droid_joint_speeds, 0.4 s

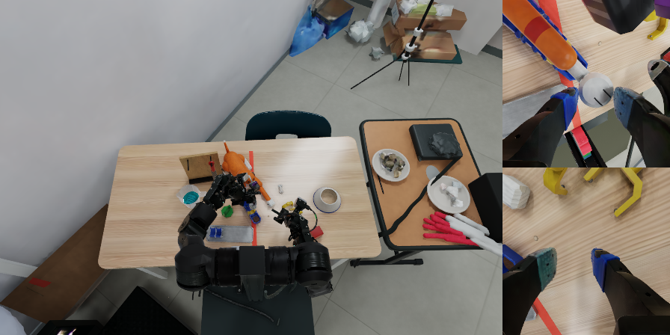R joints -7 14 -11 95 36 -37 -54, 251 -141 60, 36 9 -93, -46 -85 -27, 29. L joints -42 -13 46 58 -69 17 77, 303 3 111, -12 -48 -87, -8 -87 49, 30. Camera -122 -6 1276, 46 1 -89, -2 -100 -1

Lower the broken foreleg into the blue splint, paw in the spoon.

[0.25, -0.19, 0.46, -0.21, -0.25, -0.27, -0.52, 0.70, 0.37, -0.08, 0.37, 0.64, 0.43, 0.47, -0.60, 1.00]
